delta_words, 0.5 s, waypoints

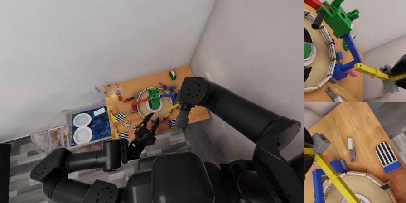R 157 693 237, 16 95 26, -96 8 28, 18. L 2 778 165, 45 36 82, 72 39 -57, 33. Camera 908, -1 95 31, 100 1 0

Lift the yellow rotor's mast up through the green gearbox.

R tipaway 0 close 18 L right 42 up 56 near 25 tipnear 9 cw 7 tipright 14 open 1
